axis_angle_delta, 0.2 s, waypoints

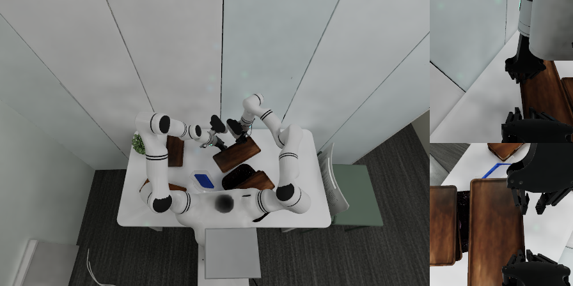R 388 -96 213, -9 15 -98, 86 51 -1, 6. L 349 -14 250, 25 -43 -87, -86 -51 0, 17. Camera -186 23 1305, 46 1 -89, -1 -100 -2

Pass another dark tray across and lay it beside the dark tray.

right position: 0.5 0.4 0.3; rotation: 0.92 -0.27 0.29 0.2; gripper: 0.0
left position: 0.0 0.1 -0.1; rotation: -0.94 0.33 0.01 0.1; gripper: 1.8
